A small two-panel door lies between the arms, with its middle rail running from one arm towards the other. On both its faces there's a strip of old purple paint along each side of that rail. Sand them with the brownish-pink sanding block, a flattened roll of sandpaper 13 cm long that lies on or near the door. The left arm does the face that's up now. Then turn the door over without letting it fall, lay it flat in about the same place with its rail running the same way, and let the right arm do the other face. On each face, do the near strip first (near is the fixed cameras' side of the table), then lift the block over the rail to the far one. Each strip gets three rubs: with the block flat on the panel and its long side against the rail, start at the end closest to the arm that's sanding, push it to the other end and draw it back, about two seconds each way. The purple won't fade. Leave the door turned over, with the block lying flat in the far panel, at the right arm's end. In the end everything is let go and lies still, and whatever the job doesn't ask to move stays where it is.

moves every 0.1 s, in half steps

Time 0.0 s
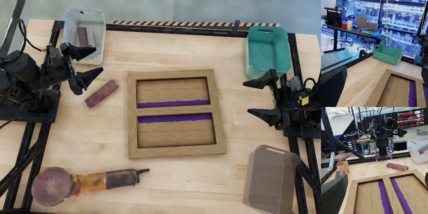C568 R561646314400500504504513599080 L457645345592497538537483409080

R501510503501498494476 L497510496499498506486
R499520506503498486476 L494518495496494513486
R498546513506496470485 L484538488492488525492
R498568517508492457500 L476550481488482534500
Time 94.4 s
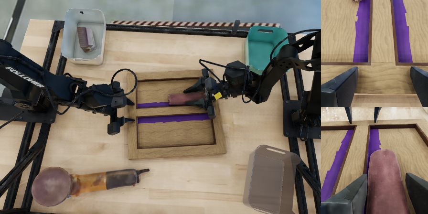C568 R524688331407537494494500600038 L479690318572570505507500400055

R503506499 L497506501
L496506500
R503504499 L496504500
R500504500 L496506500
R507504499500500496490 L497504501
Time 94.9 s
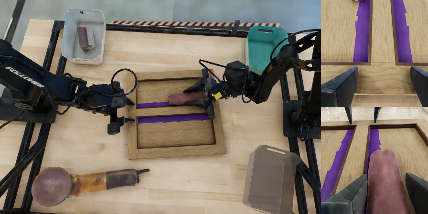C568 R524688331407537494494500600038 L479690318572570505507500400055

R513498497501500494490 L497504501
R513500497501500494490 L496506500
R505500498500500496490 L496504498
R494500499 L496504500
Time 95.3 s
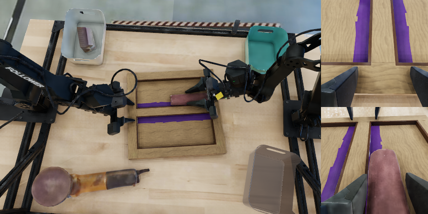C568 R526688331409540494494500600038 L479690318572570505507500400055

R486500497499500497490 L497504501
R474500498 L497504501
R468500497 L496504500
R466500497 L496506500
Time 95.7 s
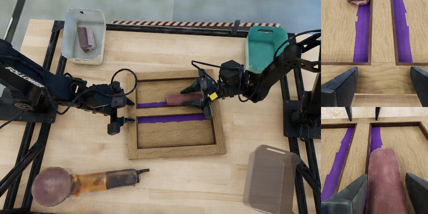C568 R521688331409541494494500600038 L479690318572570505507500400055

R466498497501500498490 L496506500
R467498499
R466498497 L496506500
R466500497 L496504500
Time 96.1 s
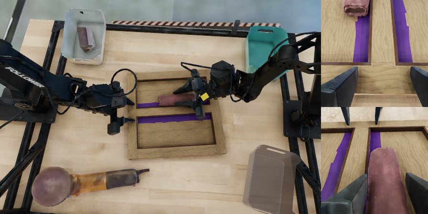C568 R514688330410542494494500600038 L479690318572570505507500400055

R465498498499500497490 L496504500
R465498498 L497504501
R465498498 L496504498
R468500497 L497504501
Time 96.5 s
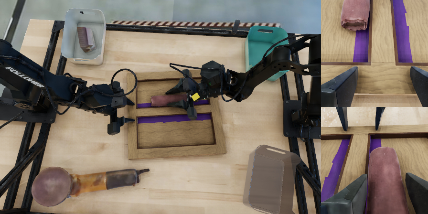C568 R508688330410544494493500600038 L479690318572570505507500400055

R467498495 L497504501
R467498495 L497504501
R466500497 L496506500
R465498498501500498490 L496504500
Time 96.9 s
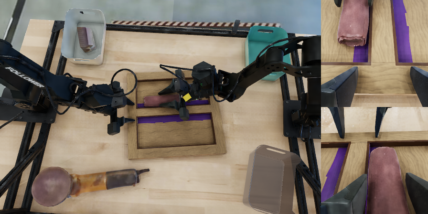C568 R501688329410544494493500600038 L479690318572570505507500400055

R465498498 L496504498
R472498497 L497504501
R479498498 L497504501
R496500500 L496506500
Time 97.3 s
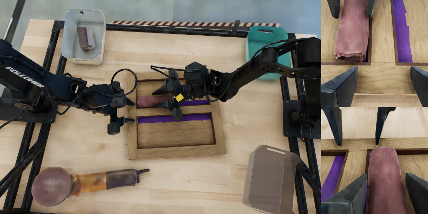C568 R496688329411545494493500600038 L479690318572570505507500400055

R510500498 L497504501
R526504502499500497490 L496504500
R531500504 L496506500
R534502503 L496506500
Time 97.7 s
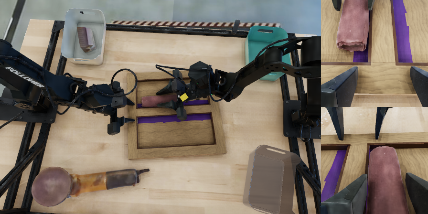C568 R501688329411545494494500600038 L479690318572570505507500400055

R533502501 L497504501
R532500503 L496504500
R535500502 L496504498
R535502502 L496504500
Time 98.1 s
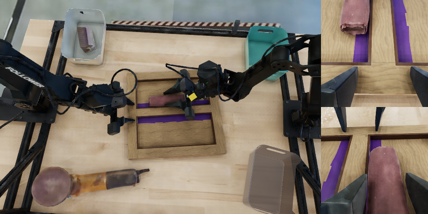C568 R507688330411545494494500600038 L479690318572570505507500400055

R532500503 L497504501
R533500501 L498504499
R535502502501500498490 L497504501
R535502502 L496504500
